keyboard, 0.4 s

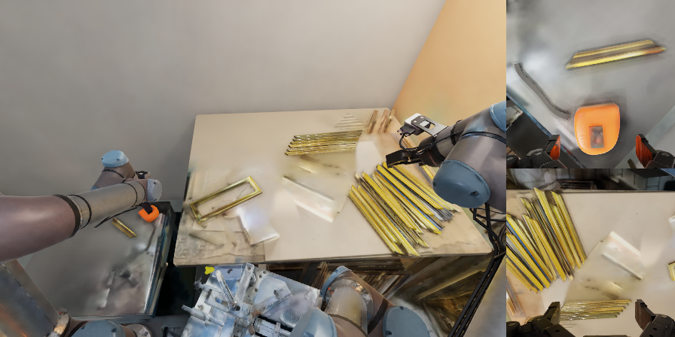R 421 508 457, -2 87 49, -100 0 -3, 88. L -501 899 568, 0 100 -1, -71 1 71, 87. Camera 940, -1 75 66, 100 2 0

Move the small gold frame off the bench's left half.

L> f1
